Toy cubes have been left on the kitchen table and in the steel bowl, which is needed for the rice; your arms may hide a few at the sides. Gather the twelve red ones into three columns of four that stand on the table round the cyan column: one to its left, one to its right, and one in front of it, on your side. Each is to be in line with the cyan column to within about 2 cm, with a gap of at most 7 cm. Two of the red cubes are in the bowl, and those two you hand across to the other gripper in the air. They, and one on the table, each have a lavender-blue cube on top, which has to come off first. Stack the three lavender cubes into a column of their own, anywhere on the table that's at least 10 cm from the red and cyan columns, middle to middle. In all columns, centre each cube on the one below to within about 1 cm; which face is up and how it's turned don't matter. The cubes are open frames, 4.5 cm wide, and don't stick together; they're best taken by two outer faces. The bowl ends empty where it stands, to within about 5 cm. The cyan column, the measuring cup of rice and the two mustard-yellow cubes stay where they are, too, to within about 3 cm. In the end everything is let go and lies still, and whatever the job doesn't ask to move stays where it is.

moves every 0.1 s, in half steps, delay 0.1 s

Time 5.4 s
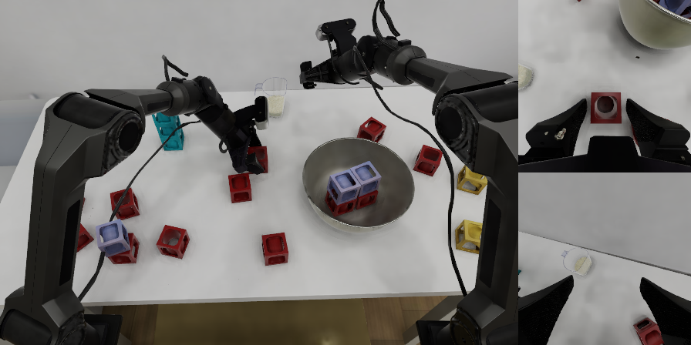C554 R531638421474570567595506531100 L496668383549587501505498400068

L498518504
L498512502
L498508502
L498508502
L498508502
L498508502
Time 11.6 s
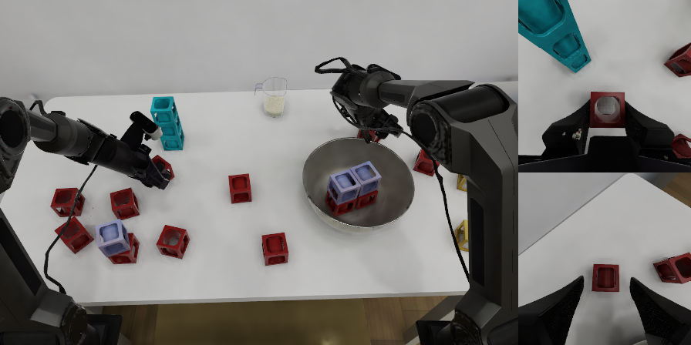C554 R561660402543581539569498427069 L441668374532588534576498435044

R509536507 L509510513
R510532505 L509506511
R510528503 L509504509504502498490
R508524503 L507504509
R508524503 L507504507
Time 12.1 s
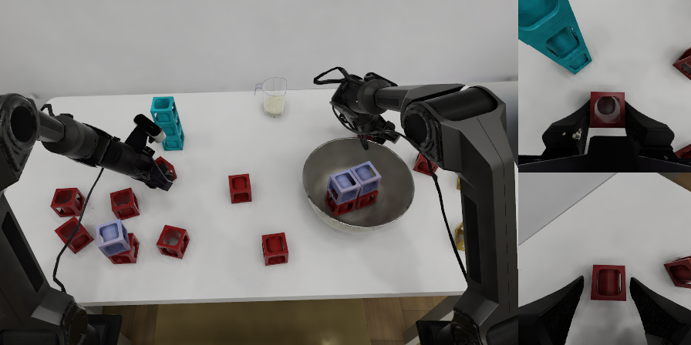C554 R562666404543581540569499428069 L441671375531588536576499435044

R508522503 L506506505
R508522503 L506506505
R506516501 L504506504
R504510502 L504504504
R504506500 L504504502
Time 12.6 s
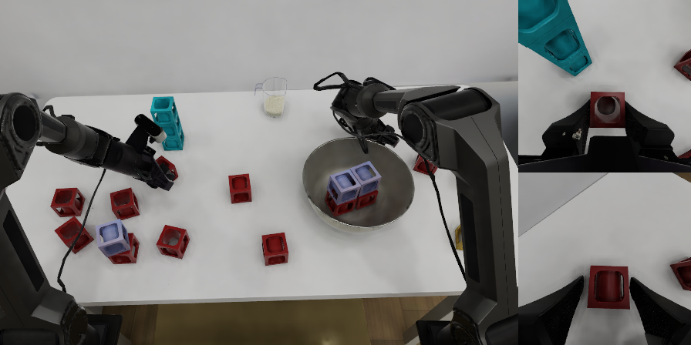C554 R563670404543581539569499428069 L441671376532587537576500435044

R504504500 L504504502
R504504500 L504504502
R504504500 L504504502
R504504500 L504504500
R504502500 L502504498
L502504498
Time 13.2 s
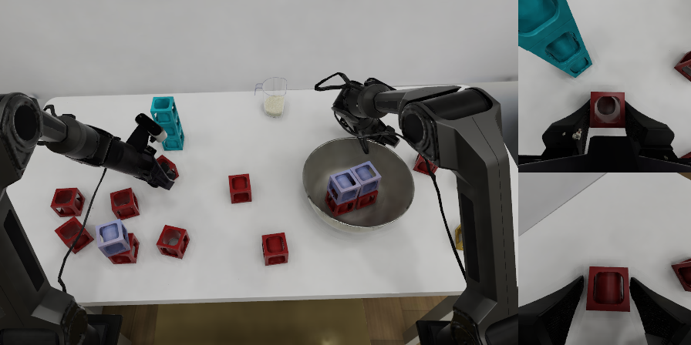C554 R563670404542582540569499428069 L442671377532587537576500435044

L502504498
L502504498
L502504498
R500500500500500500460 L502504498498502500524
R500500500500500500460 L502504498498502500524
R500478500500500500467 L500486496498502500518
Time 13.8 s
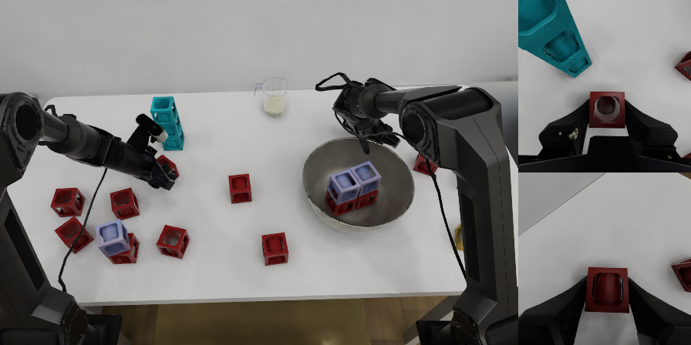C554 R563670404542582539569499428049 L442672376532588536575499434057

R500458500500500500476 L500464500502500498500
R490430501498492500476 L498436500
R482408502496486500477 L498416500506500496500
R456422504496474502490 L496408496503502494500
R434446502494468502490 L493408493
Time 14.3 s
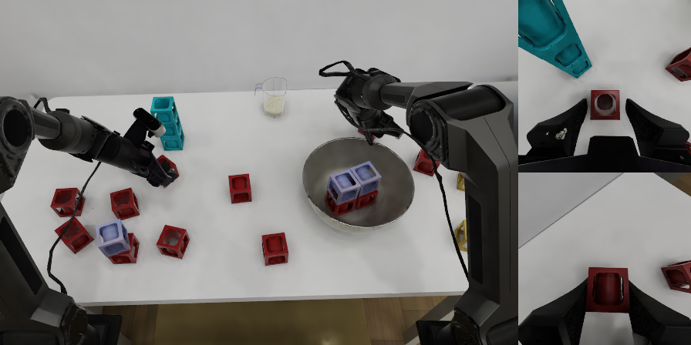C554 R562662404540583540572498431044 L442665376532588536575500434067

R418470499492462503490 L479426486500500498500
R407478498492460503490 L466444479500500502500
R405478498494462502490 L456464474498500504500
R405476498496462504490 L451476470497502506500
R407478498498462504490 L451486464495502506500
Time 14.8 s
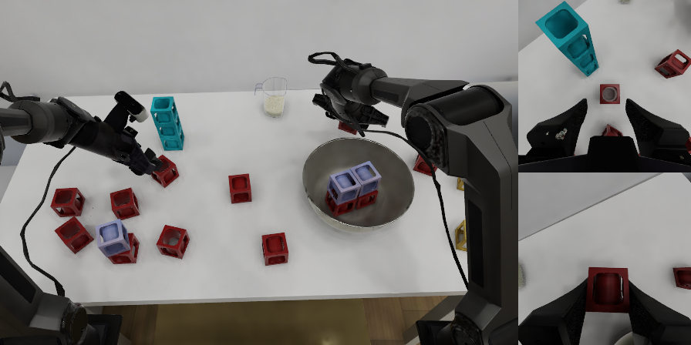C554 R547658404528586543587496451044 L436654374531588536575501433067

R407482496498462504490 L453490462495502506500
R405482496498460504490 L452492460495500506500
R404482498501460506490 L454494460495502506500
R402486500501458506490 L454496458495502506500
R404492498501458506490 L456496458495504506500
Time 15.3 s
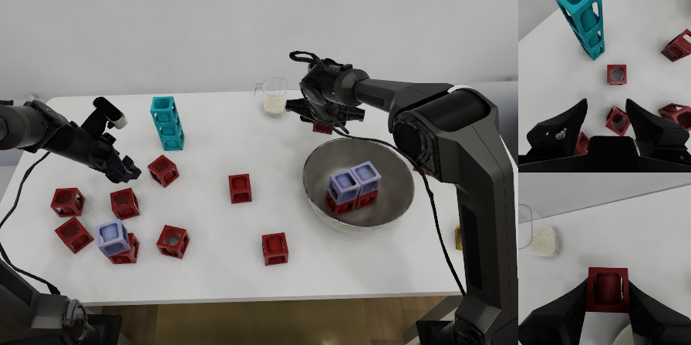C554 R531657402516588546597496475044 L426653368527590533575502434067

R402496498500458504490 L456496456493504507500
R401498496500458504490 L458498453493502507500
R401498496502458504490 L458498451492502505500
R401496494504458506490 L460500451492502505500
R401496494504458506490 L462500451492504505500
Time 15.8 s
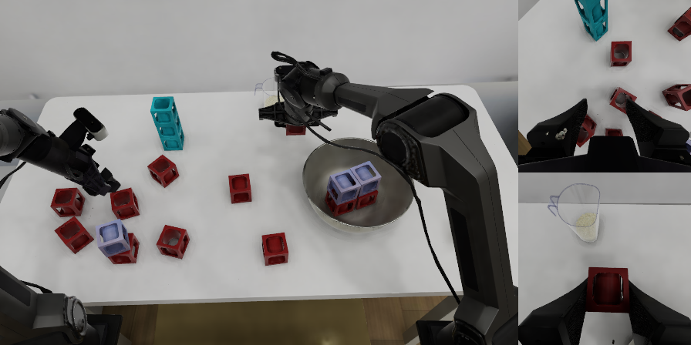C554 R514658401501588547600497503044 L417654360523593529574503433067

R403496492504458506490 L464500449492504505500
R403496492506458505490 L465500447492504505500
R403496490506458505490 L467500445492504505500
R401494488509458507490 L469500444492502505500
R401494488511458507490 L471500442490502503500
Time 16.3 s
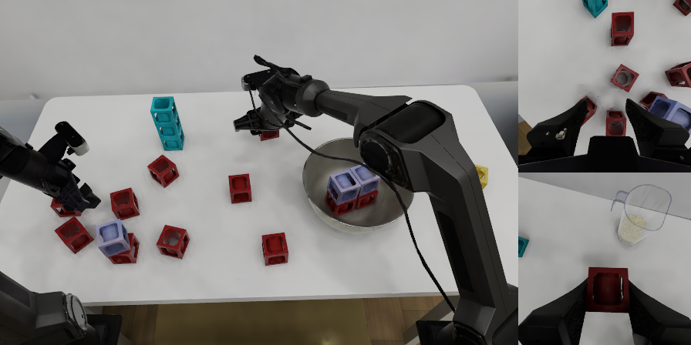C554 R497659399486588546595499530044 L409655351519595524573502432067

R427492492508472505490 L483500459492502501500
R433490492508474505490 L487500461494504501500
R437490491508474505490 L487498461494502501500
R437490493509474507490 L487498459494502501500
R451490496506482505490 L491498469
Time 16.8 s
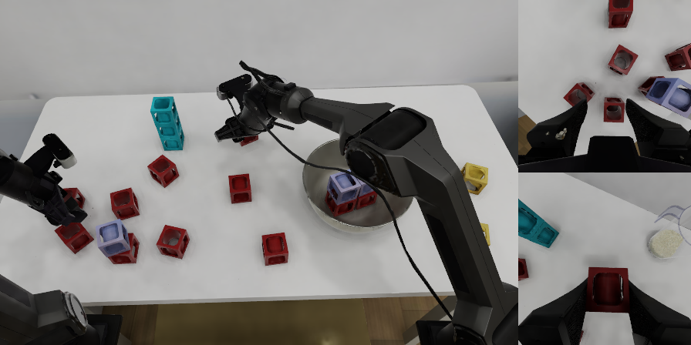C554 R486660397477586546588499547044 L405656345518596521573501432067

R453488494506484505490 L496498472496502500500
R457488494506486505490 L498498474
R457488494506486505490 L496496474496502500500
R459488495506486505490 L498496474
R461488495506488505490 L498496476
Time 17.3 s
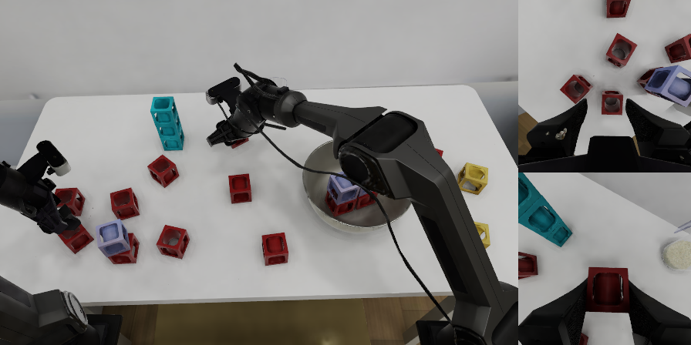C554 R480661396471585545582499557044 L402657341517597519573500431067

R463488495506488505490 L498496476496502498500
R463486495504488506490 L498496478
R466486497504490506490 L500496480
R472486498504492506490 L503496484
R478488498502496506490 L503496486
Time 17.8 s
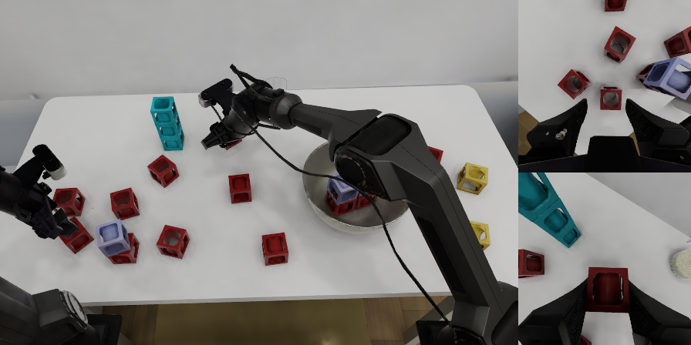C554 R476661396467584544579498562044 L401657338517597517572499431067

R482488498502496506490 L503496488
R482488500502498506490 L505496488
R482486500504498504490 L505496488
R484486499504498504490 L505496488
R486488499 L503496492
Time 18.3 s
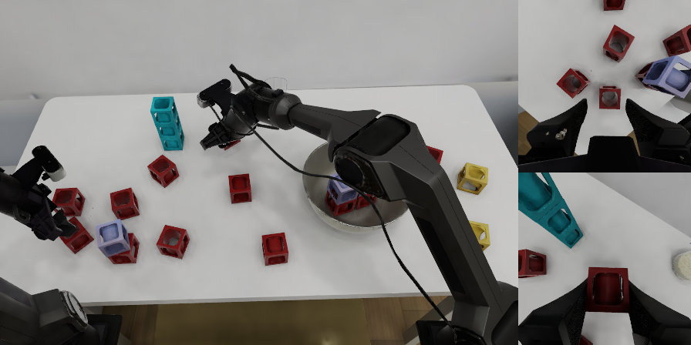C554 R475661395466583544578499562044 L401657338518597517572499431067

R490492501 L502498496
R496494502
R498496500
hold
hold
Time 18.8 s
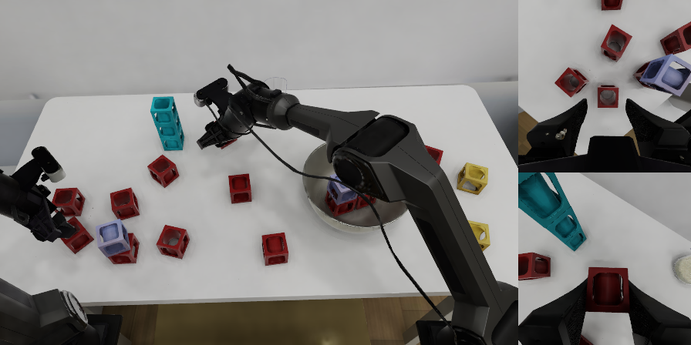C554 R473660395465582545578499563044 L402656337518597517572498431067

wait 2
R487520517 L502518498498502502500
R475536532500500502490 L506532498
R471546537 L504540498
R482544524 L500534504
R493536509494500497490 L499534508
R498526502 L497536510
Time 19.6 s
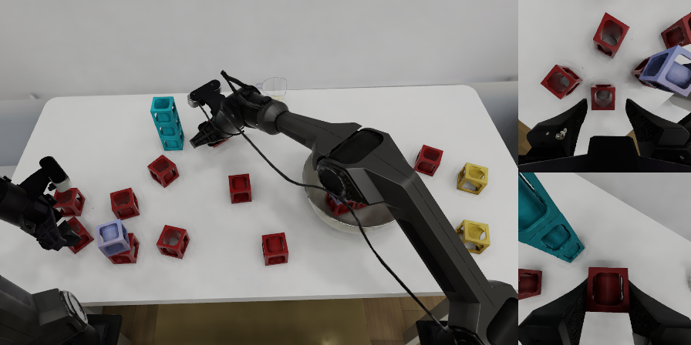C554 R468665401463581546578499563044 L403661335518597514571497430067

R502520500 L497536508
R502518500 L499532508
R504518498 L499528508
R504516498 L497524508
R504516498 L497522506
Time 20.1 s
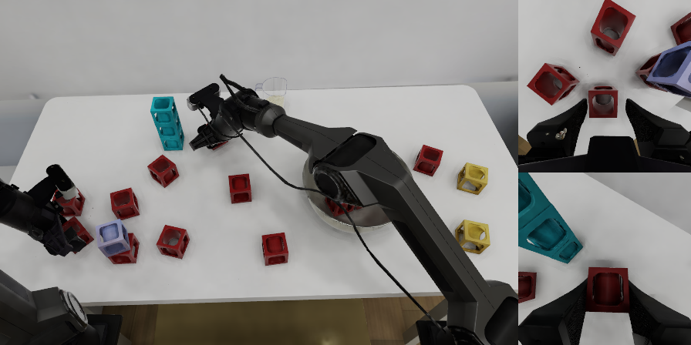C554 R467668401464581545578500563044 L403667335518597515571497430067

R502516500 L499522506
R502516500 L499522506
R502512500 L497518506
R502508500 L499512506
R502506500 L499508506
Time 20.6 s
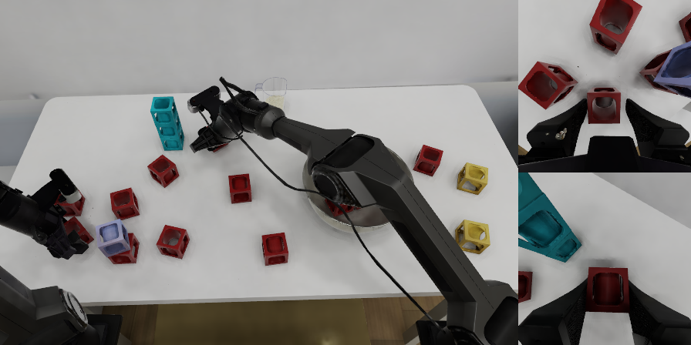C554 R467670401464582545578500563044 L403670335518597515571498430067

R504506500 L498506504
R504506500 L498506504
R504506500 L498506504
R504504500 L498504504
R504502500
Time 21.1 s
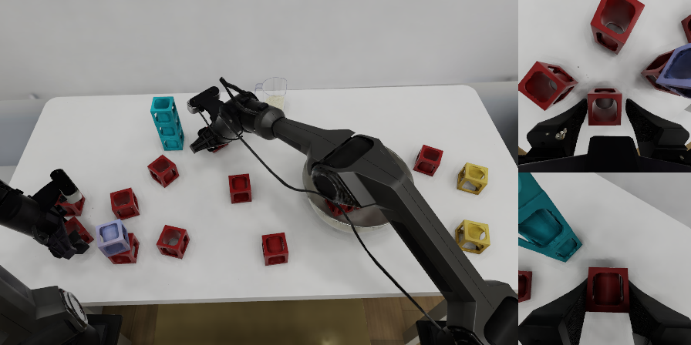C554 R467670401464582545578500563044 L403671335518597515571498430067

R504502500
R504502500
hold
hold
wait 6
R502502500500500500524 L502500500500502500460
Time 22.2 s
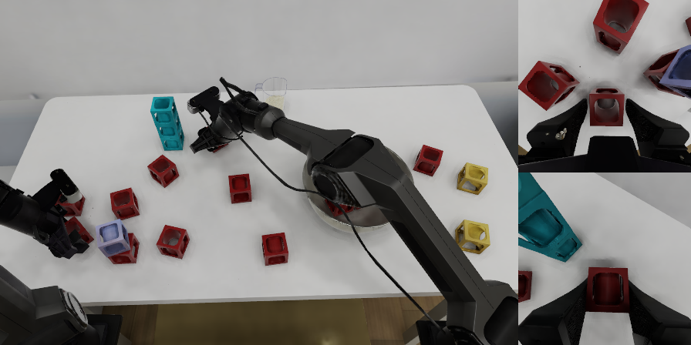C554 R467670401464582545578500563045 L402671336517597516572499430067

R502502500500500500524 L500498500500502500460
R504484498500500500518 L500478502502502498467
R500460496 L500458502502502498476
R503428490 L503432508502504500476
R505404486 L503414512500506500476
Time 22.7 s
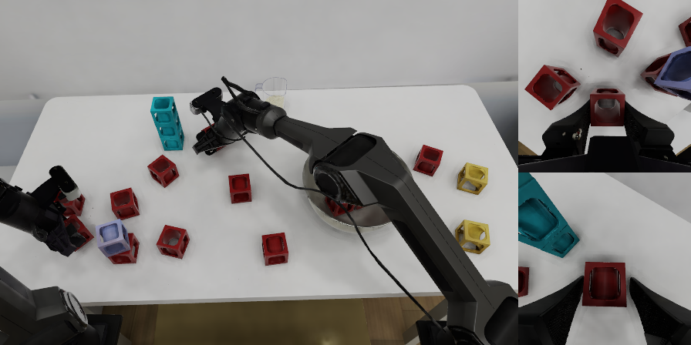C554 R469669400466583543578500563068 L403668337518597517571499430044

R508402477502502502500 L511428531498508500490
R509412469500506500500 L520446548498512500490
R512448453498518498500 L529460558498514500490
R515478441496526494500 L533468561500514500490
R512496433498530494500 L539474559498512498490
